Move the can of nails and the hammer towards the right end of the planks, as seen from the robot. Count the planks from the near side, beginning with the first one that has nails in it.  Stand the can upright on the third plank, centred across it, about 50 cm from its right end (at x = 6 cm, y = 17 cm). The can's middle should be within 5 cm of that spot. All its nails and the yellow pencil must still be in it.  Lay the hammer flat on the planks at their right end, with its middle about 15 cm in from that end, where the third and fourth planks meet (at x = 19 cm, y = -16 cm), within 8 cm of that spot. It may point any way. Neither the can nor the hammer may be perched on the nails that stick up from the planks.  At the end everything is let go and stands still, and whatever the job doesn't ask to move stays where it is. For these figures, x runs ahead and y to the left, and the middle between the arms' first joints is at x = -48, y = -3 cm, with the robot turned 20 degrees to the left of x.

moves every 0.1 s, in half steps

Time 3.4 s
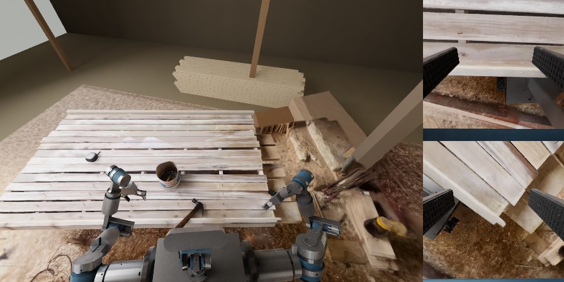C549 R584768360495597523576489564092e628743323 L382775364501600503600498507093e368746317

R476506500498508502500
R454510500498516504500
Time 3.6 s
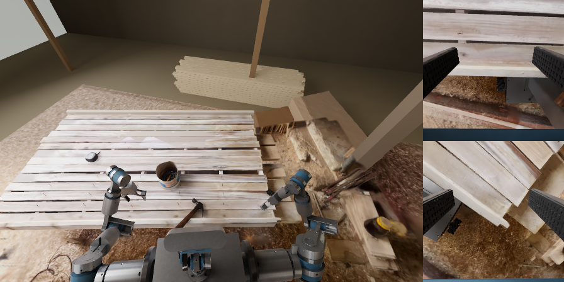C549 R581769360494597522579491561092e625745324 L382775364501600503600498507093e368746317

R422516500498526506491
R396520500495534508491e428506545
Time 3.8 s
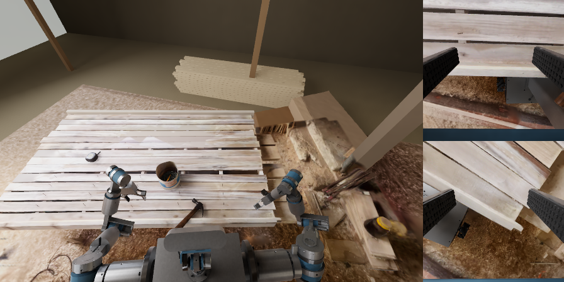C549 R571772359494598521586494550087e617746328 L382775364501600503600498507093e368746317

R382522499493534510489e420502544
R382524499493534510494
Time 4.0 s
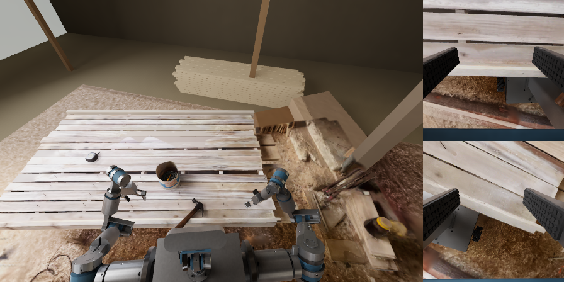C549 R558774359493598519593499537081e608747332 L382775364501600503600498507093e368746317

R378524499493536510492
R378524499493538510494
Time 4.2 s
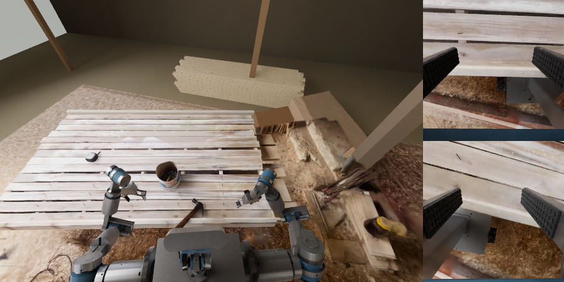C549 R545777359492598517597504522076e596750334 L382775364501600503600498507093e368746317

R380526499493538510491e409508509
R378526499495536508494e411504503
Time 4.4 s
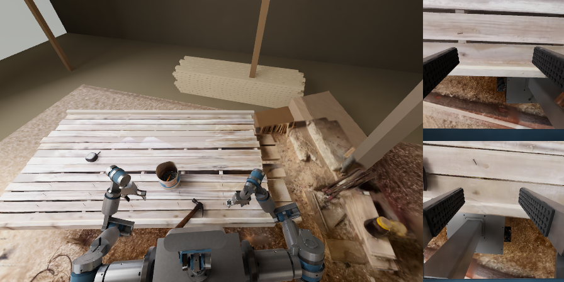C549 R531780358491598516599508507071e586751334 L382775364501600503600498507093e368746317

R380524501495536508492
R378524499493538510495
